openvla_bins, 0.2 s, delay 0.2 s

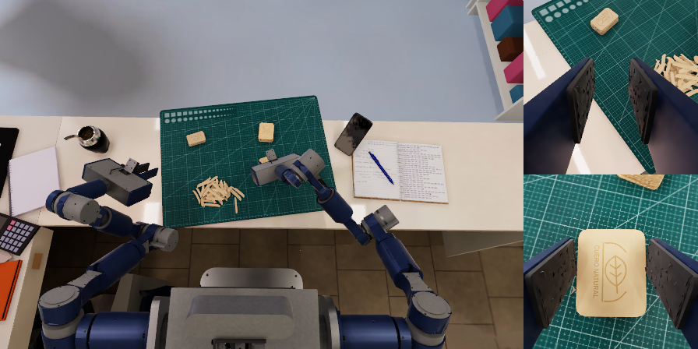R 23 -41 1162, -19 -18 97, 94 -32 12, 50. L -332 -13 1010, 35 -24 91, 86 46 -21, 24. Camera 1127, 2 -34 -94

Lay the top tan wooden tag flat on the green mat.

131 153 124 125 128 122 133 128 128 128 128 128 128 70
